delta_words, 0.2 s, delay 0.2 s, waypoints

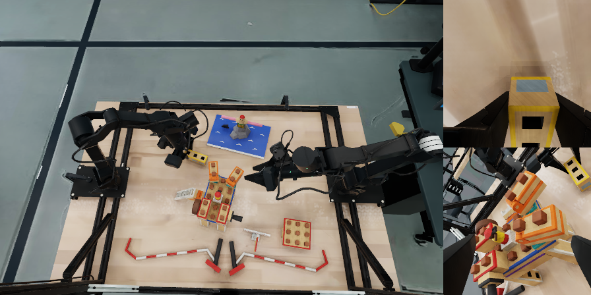R 98 801 284, -90 44 7, 38 69 62, 77. L -141 1003 438, 24 97 -10, 37 0 93, 31. Camera 1034, 0 91 42, 100 0 0

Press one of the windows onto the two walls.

R left 1 away 2 cw 1 close 23 L up 12 tipaway 0 close 31
